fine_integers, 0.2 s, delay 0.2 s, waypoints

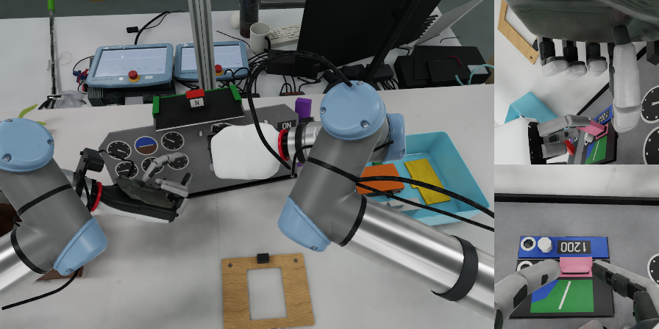R 635 -40 143, 49 12 -86, -20 98 2, 33, tips -7 80 236, -4 135 227, -24 81 150, -42 83 144, -64 89 139. L 620 77 145, 74 -65 -14, -39 -26 -88, 39, tips 5 83 233, 1 144 224, 19 91 151, 38 92 152, 53 88 141. Camera 216 -44 794, 53 -4 -85, -6 -100 1
63485,-4024,14322,-2520,26069,996,3300,-662,8047,23645,-413,13527,22670,-2365,8079,14962,-4232,8328,14418,-6425,8851,13907,62030,7698,14464,-13548,17342,-18829,3871,465,8286,23254,130,14410,22404,1851,9118,15141,3756,9191,15181,5269,8832,14051

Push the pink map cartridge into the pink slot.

63926,-3889,14193,-2535,26081,1023,0,-650,7986,23662,-418,13462,22654,-2364,8079,14960,-4231,8328,14416,-6425,8851,13906,61998,7766,14516,-13508,17327,-18838,4512,485,8397,23225,154,14254,22363,1850,9120,15131,3755,9192,15179,5269,8832,14049
